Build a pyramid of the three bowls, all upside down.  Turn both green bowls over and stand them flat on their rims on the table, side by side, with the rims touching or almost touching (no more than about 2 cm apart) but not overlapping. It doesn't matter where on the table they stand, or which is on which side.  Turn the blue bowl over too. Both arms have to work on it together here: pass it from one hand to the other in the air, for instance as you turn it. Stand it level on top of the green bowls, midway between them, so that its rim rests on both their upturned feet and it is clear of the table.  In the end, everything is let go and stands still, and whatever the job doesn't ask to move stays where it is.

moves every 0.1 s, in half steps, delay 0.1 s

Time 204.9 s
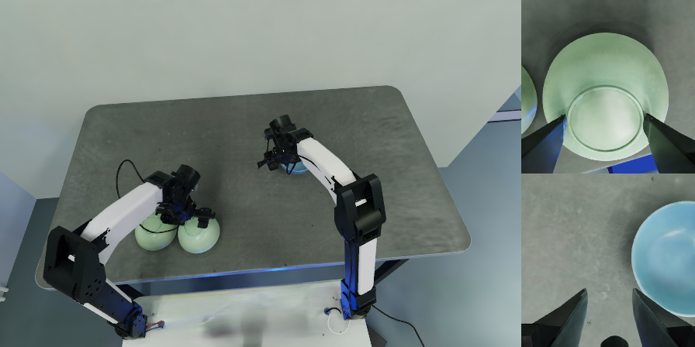C557 R513711397487591539593498536034 L448718343508600501598493483061

R507510509509502478500 L493502493498500514490
R505512509512502470500 L495502493498500512490
R503512506509500476500 L497502492498500510490
R503510504506502483500 L495500495499498506490
R505504505504502487500 L495498495
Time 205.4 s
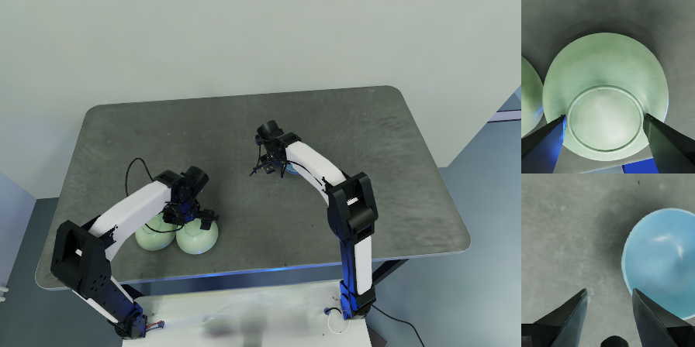C557 R513712398502589545591480536034 L447718343500600501598500481061

R505506503503502492500 L497498494
R502504502 L497498494
L497498494
hold
hold
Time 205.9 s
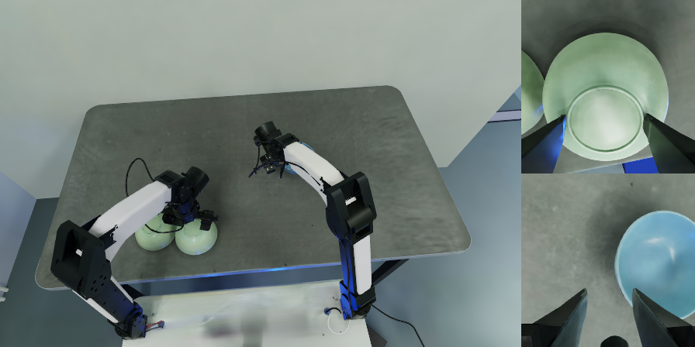C557 R514713399505589546590476536034 L447718343499600501598501482061

hold
hold
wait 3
L500506500
L502512498
L502514498
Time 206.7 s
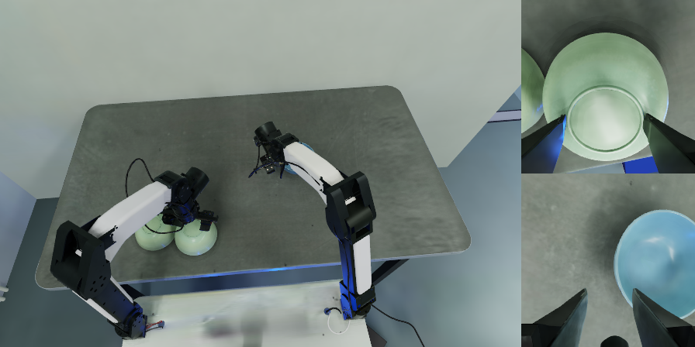C557 R514713399505589546590476536034 L446719342499600500598501483061

L502514502504500497490
L502516502
L503512504
L503512504
L503512504
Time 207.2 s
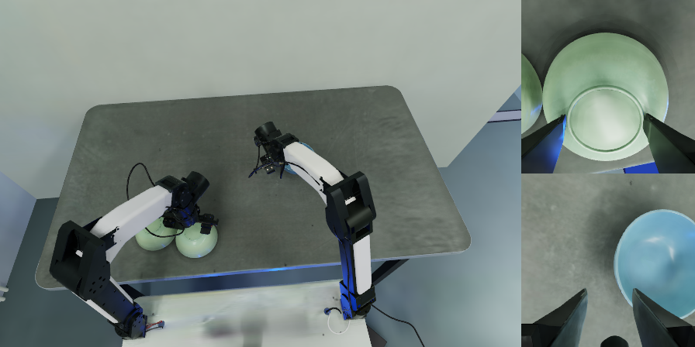C557 R514713399505589546590476536034 L447722341500600501598501483061

L503514504
L503516504
L502516502
L501516504
L500500500
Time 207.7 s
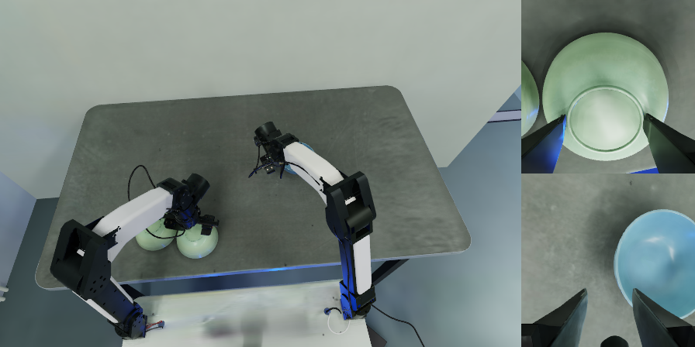C557 R514713399505589546590476536034 L447724342500600502598500483061

hold
hold
hold
R503506504 L500502500500500500515
R507512509 L500502500500500500515
R511532521 L500498500500500500511
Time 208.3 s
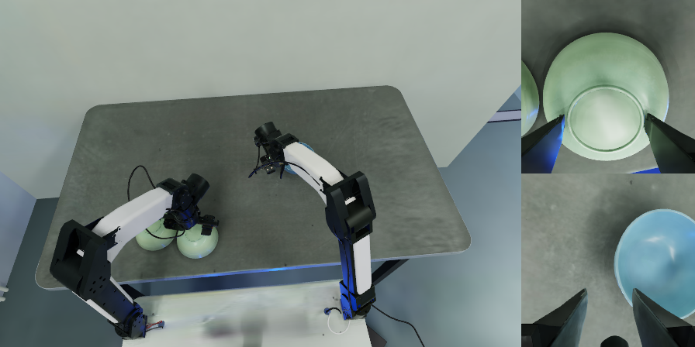C557 R514714399506589546590476535034 L447724341500600502598500483073

R511548531500502500500 L500494500
R505554534 L502486502499500496500
R502550530 L503478504501498492500
R498536527502498502488 L505470503499496482500
R497530523500498502488 L507468503500496472500
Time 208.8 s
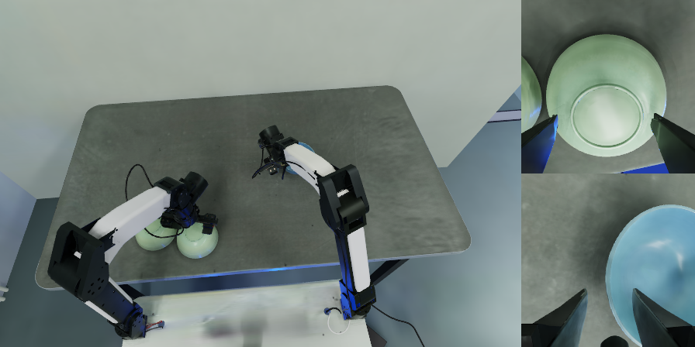C557 R517725405508589545591475533031 L446721342503600503599498484074

R496520515500498502472 L511466506499496466500
R494510511500498502477 L513466508501496465500
R493500509502498502491 L516468510501496465500
R495500505 L516466514503496463500
R496494503 L518468513501498464500
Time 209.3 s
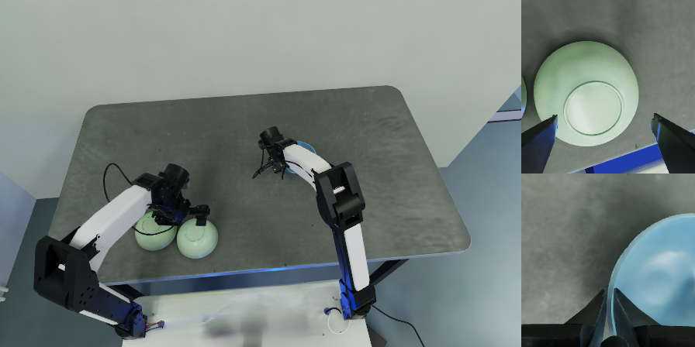C557 R517729407508589545591475533004 L448714343526596504596474490074

R494488501 L518468515501498464500
R492468497499498506497 L520466515503498463500
R487450492498498512497 L521464519505496463500
R480432485494500525497 L521466519505496463500
R474426477491500534497 L521468519503496463500
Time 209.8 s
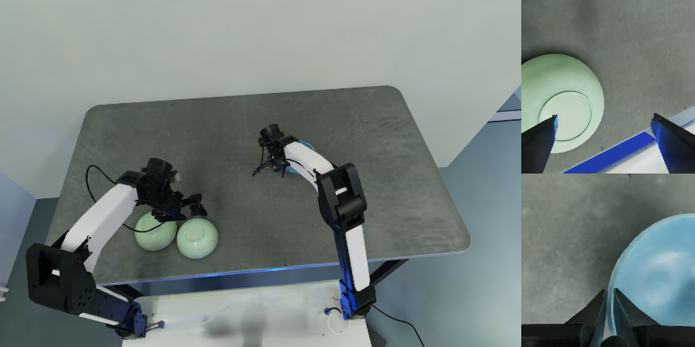C557 R515723406502590543592482534004 L451707347553585506585448495074

R471430468488500540497 L521468521502496461500
R468434464486500542497 L521468521502496461500
R464436461486498544497 L521470521503494463500
R462438459486498544497 L524468523503494463500
R459440456486498544497 L524468523504494461500
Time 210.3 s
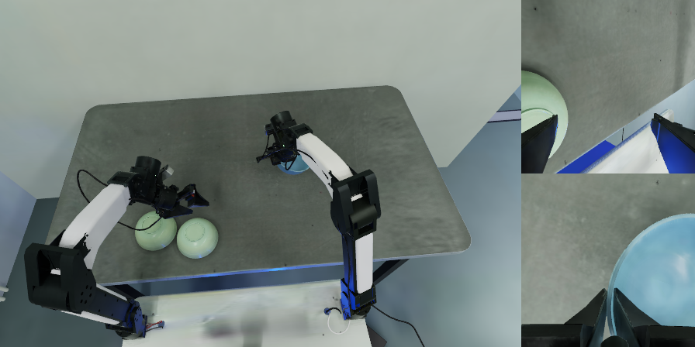C557 R510710399476591534594512533004 L455701351571570510570429498074

R459442454484498545497 L524470523504496461500
R457442454484498545497 L524470525503496463500
R457442454486498544497 L524468527503494463500
R456444452486500544497 L524470525505494463500
R455442454487500546497 L524470525504494461500
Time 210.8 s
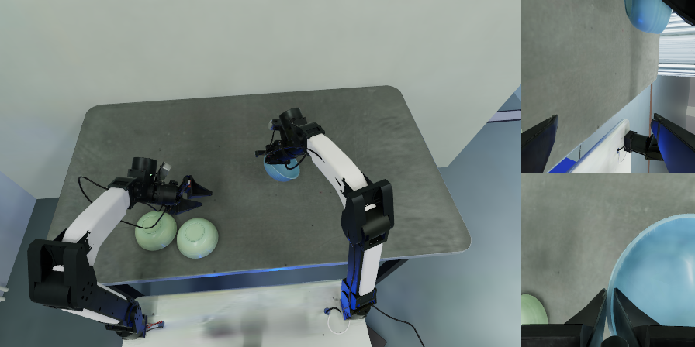C557 R501697387445580522583549527004 L460696356587546515546411502074

R453440454489498546497 L524472525504496461500
R453438454489498546497 L522472525505496463500
R453438454489498546497 L519474521505494463500
R451438453489498548497 L521476517507494463500
R467456470495498533497 L514478510506498475500
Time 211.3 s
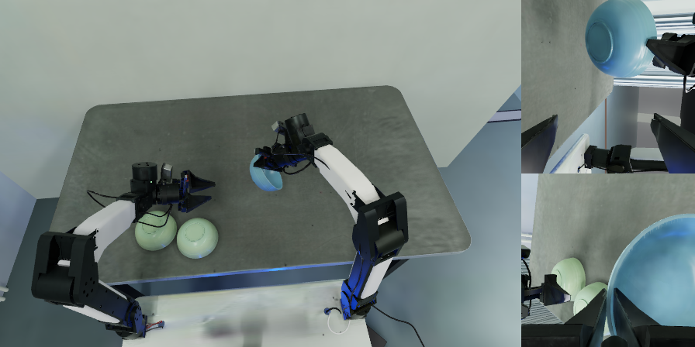C557 R492687376422560515562576517004 L465694361595521522520402504074

R470456474496498531497 L511478506507500477500
R470460472494498531497 L508484503505500477500
R470458472496496531497 L508488501505500479500
R474460477496496531497 L506484501506500485500
R477464479496496531497 L504486499506500489500
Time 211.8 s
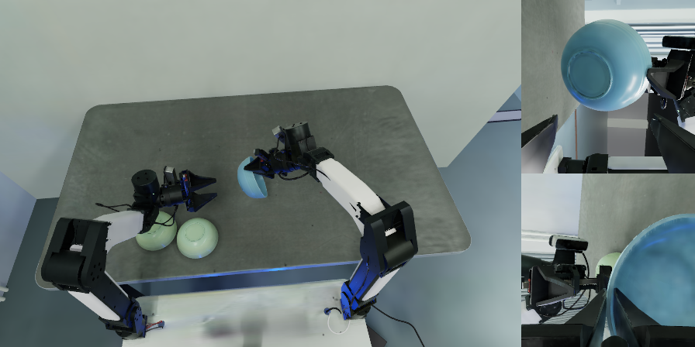C557 R486682371412546513547587512004 L467692363597507524506400504074

R479466481496496529497 L504492497505500493500
R482468485499496522497 L502494498505500495500
R486470486499496522497 L502496500
R486472486500496524497
R486472486498496527497
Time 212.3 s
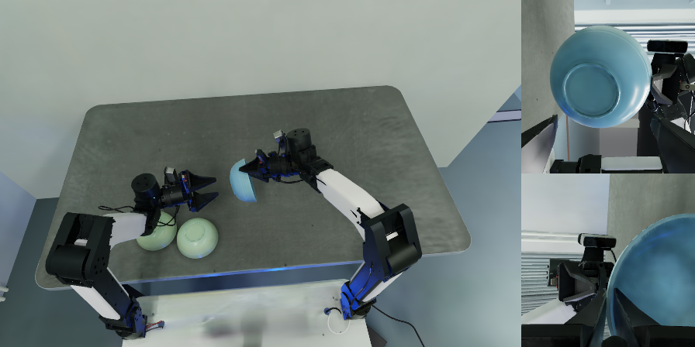C557 R483680368406531511532595506004 L467691362597502524502400502074

R486470488502496524497
R488472488501496520497
R488476490501496518497
R493480491502496512497
R495484493505496507497
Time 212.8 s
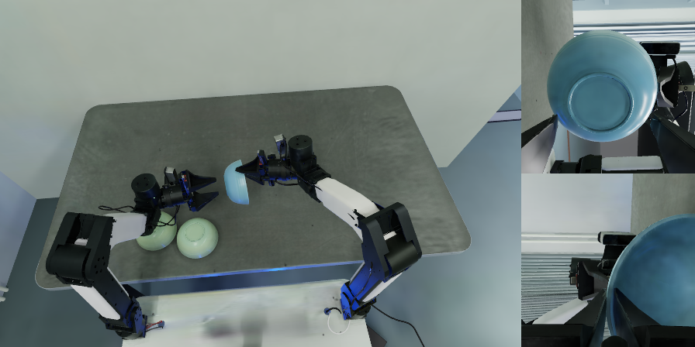C557 R481677367402518511519598502004 L467691362597502524501400501074

R497486494505496503497
R499488494507496503497
R499488492505496503497
R499488494507496503497
R499490494
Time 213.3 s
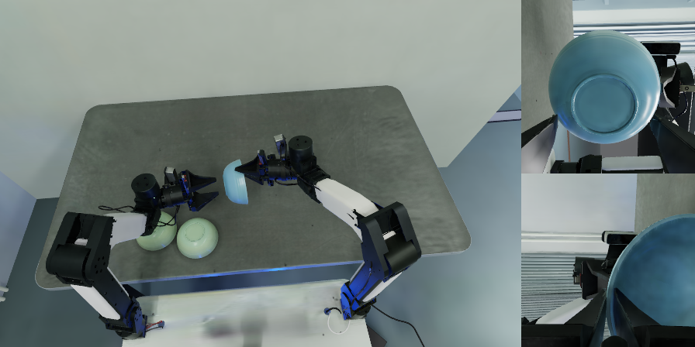C557 R480677367402517510517599502004 L467691362597502524501400501074

R499494496
R500496498
hold
hold
hold
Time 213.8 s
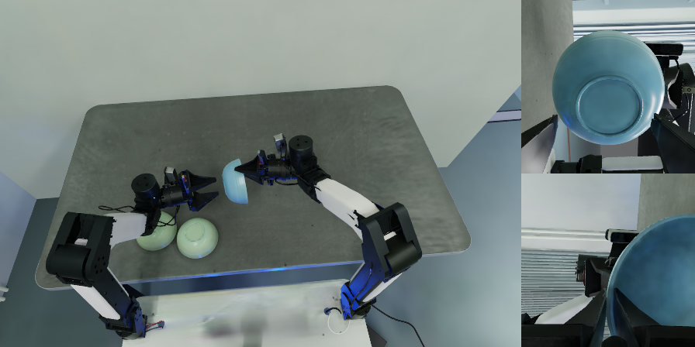C557 R480676366402516510516599504004 L467691362597502524501400501074

L504498501
L508496503500502500500
L511496504498504498500
L513500504
L513500504498504498500
L513498504
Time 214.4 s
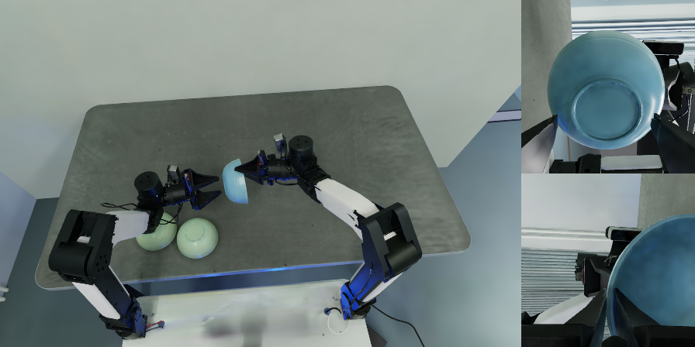C557 R480676366402516510516599504004 L470690363598501522501400501074

L512498502
L512500502
L511500504
L511500504
L510500502
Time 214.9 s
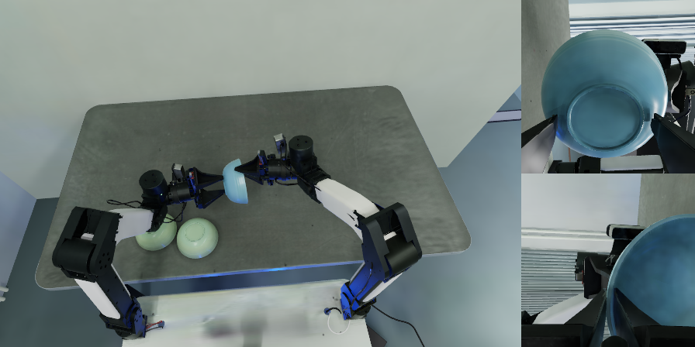C557 R480676366402516510516599505004 L473690364598501521501400500074

L510500502
L514500502
R497500496 L500500500500500500500
R495500495 L500500500
R495498493
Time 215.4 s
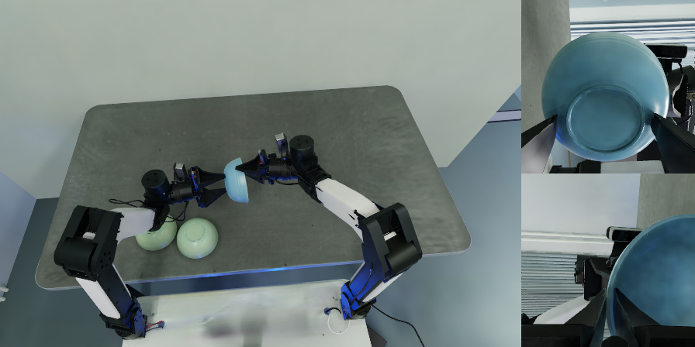C557 R481676367402516511516599505004 L473690365597501522501400500074

R497500494
R497500494
R497500496 L502498500500500500471
R497500496 L500498500500500500471
R497498494 L502498498500500500481
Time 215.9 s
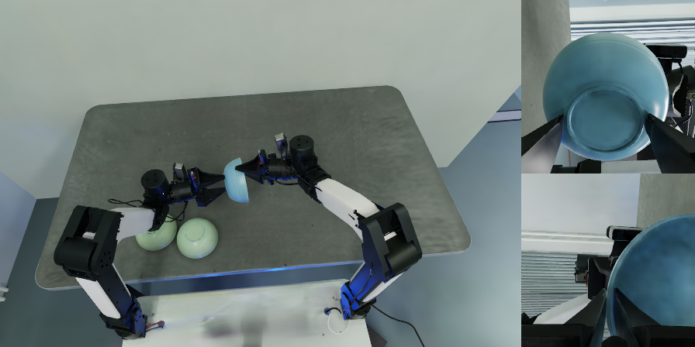C557 R481676367402516511516599505004 L473690365597501523501400500063

R497498494 L504498497500500500485
R497500494 L504498497500502500485
R497500494 L504500497500502500485
R497500494 L504500497
R497500494
R497500494
R497500494
R497500494498498500531
R497500494498498500531
R503500504500502500522
R511504521502510498500 L494500503
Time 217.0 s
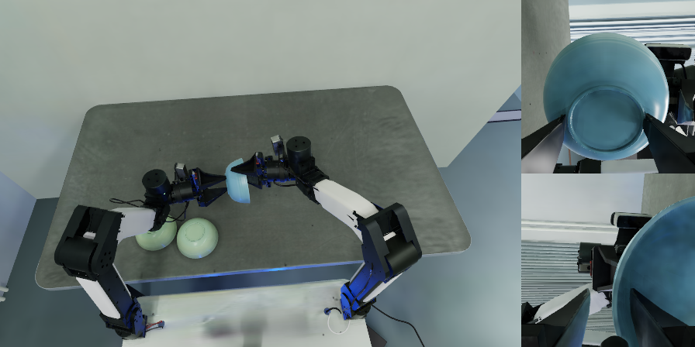C557 R479675364401515506515599504032 L474690364598501521501400500061

R507504517500508498500 L494500503
R503504510
R503502506
R521498505 L496500499
R537496505 L492500497
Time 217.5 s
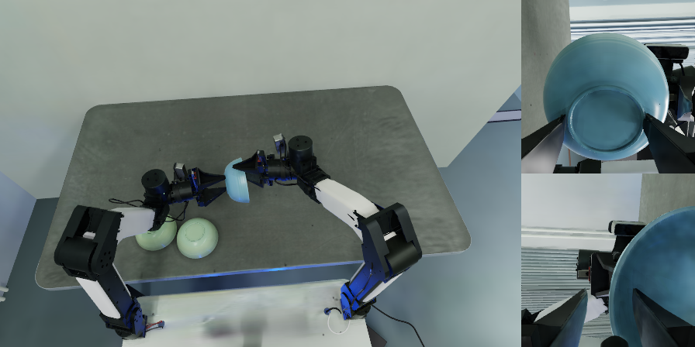C557 R481675366402515510516599504034 L473690365597501522501400500061

R559490499 L487500494500500502490
R568492492 L484500490501502506490
R575492491 L482500490499502508490
R547496489 L489502492499502506490
R544498485500498500500 L478504487499506518490
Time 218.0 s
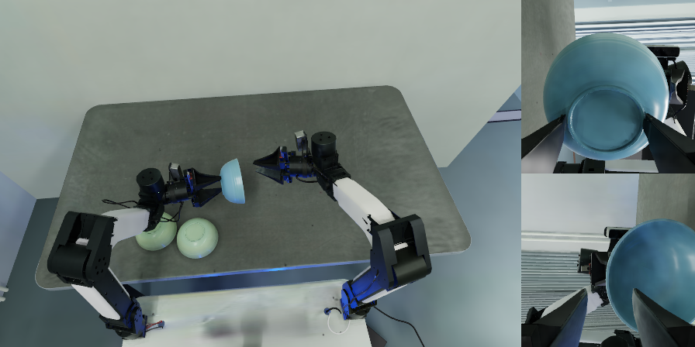C557 R496673367402515512516599504034 L470690364597505523505400500061

R556496482500502500500 L463504481500508530490
R550494484500504500500 L454508474498510539490
R532496485500504500500 L455518468496510541490
R513500490 L454520464496510543490
R505500495 L453518467496510543490
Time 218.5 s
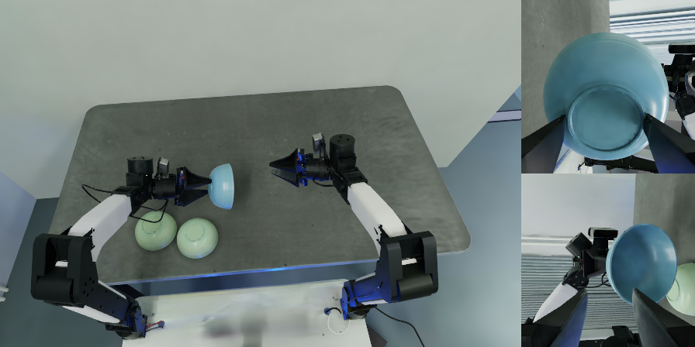C557 R505672365402516516516599503034 L460690360593532518533405499061

R499500496 L453516467496512543490
R499500494 L453514467498512543490
R499500494 L453516467498510543490
R499500496 L453514469496510543490
L453512469496510543490
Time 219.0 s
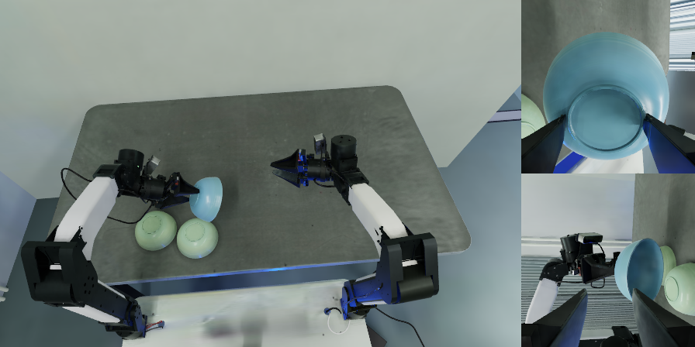C557 R505672365402516515516599503034 L450693355580559512560420497061

L453514469496508541490
L453516469496508541490
L452514473498508541490
L456518474498508543490
L460520474498508541490
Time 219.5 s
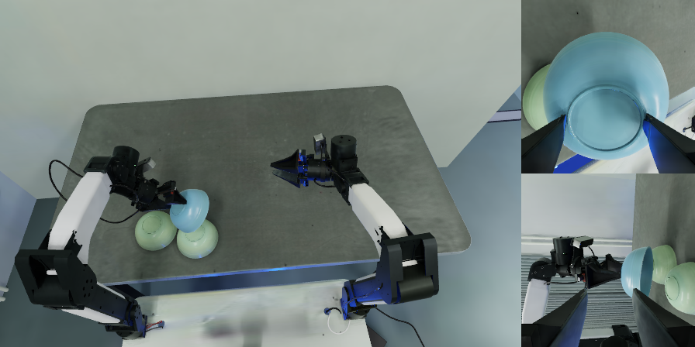C557 R505672364402515515516599503034 L438696349553585507585448492061

L475512481498506527490
L480512487498504527490
L482514487496504529490
L482512488498504525490
L484512490498502525490
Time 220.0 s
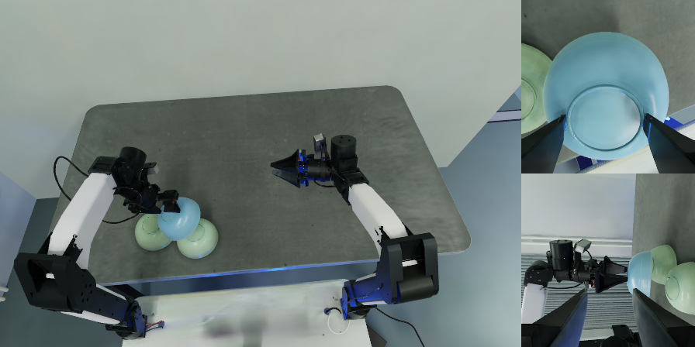C557 R505672364402515515516599503034 L432700346532595504594468487061

L489512492498502527490
L491514491496502527490
L491508493496500517490
L493508493497500523490
L493512493499502533490
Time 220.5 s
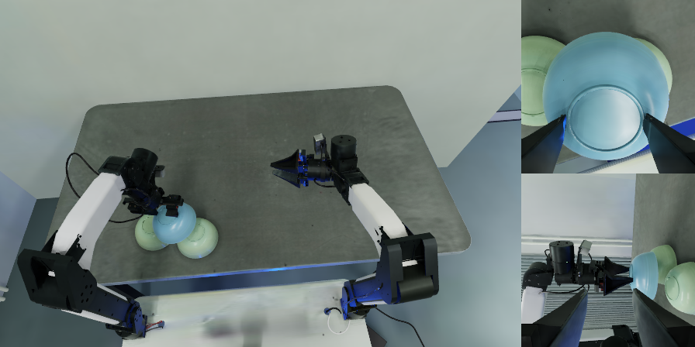C557 R505672364402515515516599503034 L430702345515599503598486484061

L495510495498502529490
L492506497497498521490
L493502497498496510490
L497502494499498506490
L497500494
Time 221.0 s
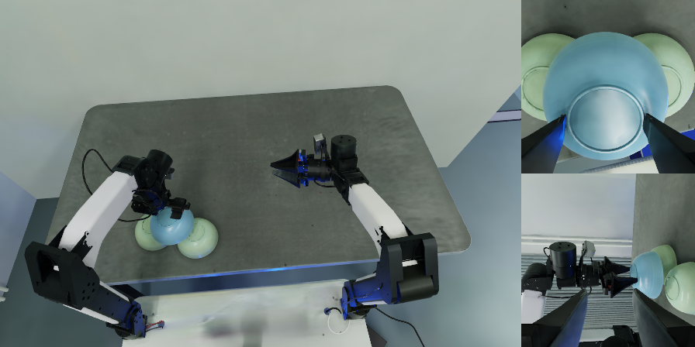C557 R505672364402515515516599503034 L430704345502600502598499481061

L497500494
L497498496
L497500496
hold
hold
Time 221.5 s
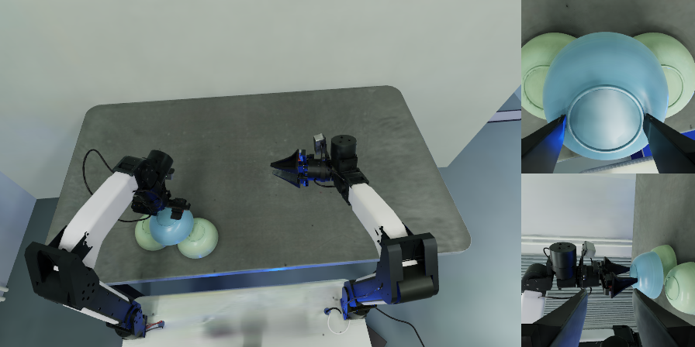C557 R505672364402515515516599503034 L430704345501600503598500482061

hold
hold
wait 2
L500506500
L500512500
L498510500
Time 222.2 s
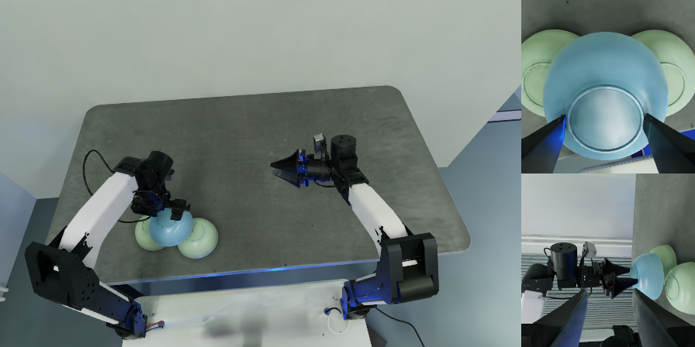C557 R505672364402515515516599503034 L430705344500600501598500482061

L498510502
L499512504
L499512504
L499512504
L499514504
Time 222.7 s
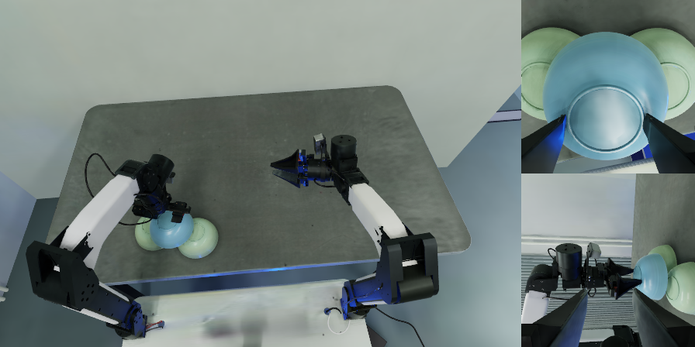C557 R505672364402515515516599503034 L430708344500600501598500482061

L499514504
L499514506
L499514504
L499514504
L500500500
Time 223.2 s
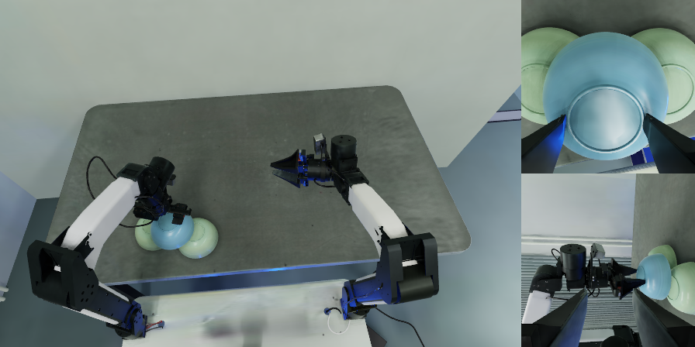C557 R505672364402515515516599503034 L430710344501600502598500482061

hold
hold
hold
L500502500500500500515
L500502500500500500515
L500502500500500500511
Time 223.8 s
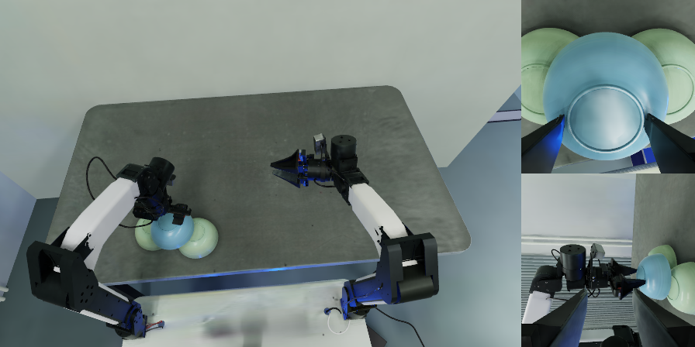C557 R505672364402515515516599503034 L429710344500600502598500482068

hold
hold
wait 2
L500488500
L500474500
L500440500
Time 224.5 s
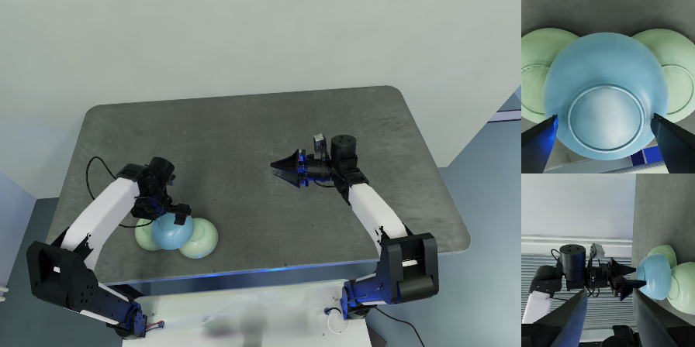C557 R505672364402515515516599503034 L430708344501600503598500482074

L500414498
L499422494
L499442490
L497472490
L497490494
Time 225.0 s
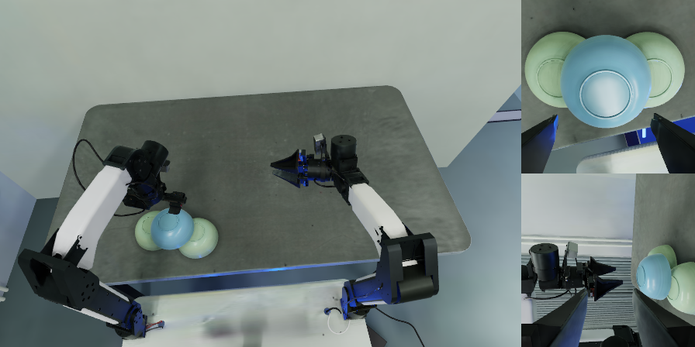C557 R505672364402515515516599503034 L430693345501600503598500482074

L499498496
hold
hold
hold
hold
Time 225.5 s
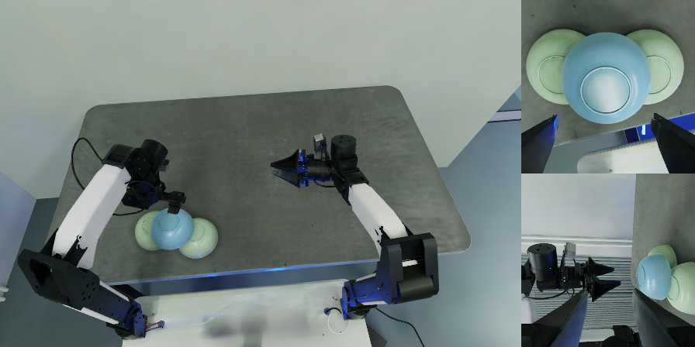C557 R505672364402515515516599503034 L430692344500600503598500482074

hold
hold
hold
hold
hold
